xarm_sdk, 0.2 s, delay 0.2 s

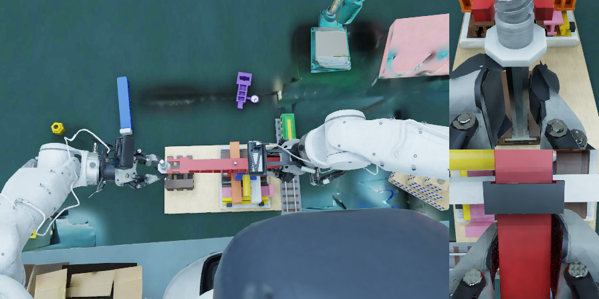R 367 -68 141, 3 51 -86, 100 -5 1, 28. L 377 184 123, -5 -98 -22, -100 5 1, 13. Camera 170 52 1050, 26 -2 -97, -7 -100 0
right.set_servo_cartesian([366.9, -67.8, 141.4, 179.4, -31.0, 87.5])
right.set_gripper_position(199)
left.set_servo_cartesian([376.8, 183.8, 122.9, 176.7, -77.5, -89.6])
left.set_gripper_position(92)

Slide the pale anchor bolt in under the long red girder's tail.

right.set_servo_cartesian([366.8, -67.8, 141.4, 179.3, -31.0, 87.6])
right.set_gripper_position(0)
left.set_servo_cartesian([376.2, 176.0, 121.9, 176.5, -78.2, -88.7])
left.set_gripper_position(0)
